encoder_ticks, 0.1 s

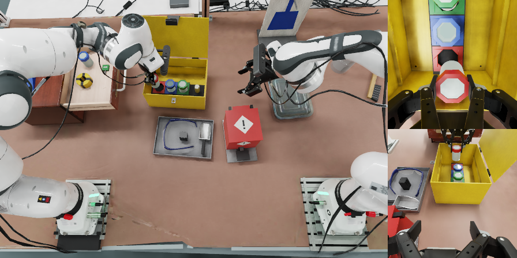R joints -41 31 76 -138 44 170 -102, 455 -149 171, 7 70 -71, 99 -10 0, 88. L joints -7 25 -24 -115 17 135 53, 520 225 117, 0 1 -100, -100 10 0, 46. Camera -39 5 1038, 32 4 -95, -1 -100 -5
1582,2396,2912,474,2549,3984,893,88,1971,2330,1776,740,2238,3587,2656,46

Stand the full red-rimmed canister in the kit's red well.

1582,2396,2912,474,2549,3984,893,88,1962,2378,1787,763,2252,3617,2651,6
